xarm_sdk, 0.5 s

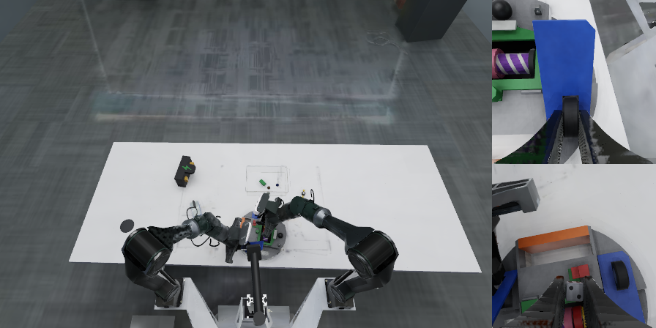R 233 -26 110, 10 57 -82, 92 -36 -13, 13. L 145 31 72, -12 -59 -80, -98 19 1, 12. Camera -110 8 1059, 53 2 -85, 1 -100 -2
right.set_servo_cartesian([233.2, -25.8, 110.0, -170.8, -34.1, 63.5])
right.set_gripper_position(118)
left.set_servo_cartesian([145.4, 30.6, 72.4, 179.4, -36.9, -100.8])
left.set_gripper_position(105)

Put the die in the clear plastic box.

right.set_servo_cartesian([310.0, -18.2, 105.2, -160.6, -33.2, 49.8])
right.set_gripper_position(0)
left.set_servo_cartesian([145.6, 24.9, 72.2, 180.2, -30.3, -100.8])
left.set_gripper_position(0)
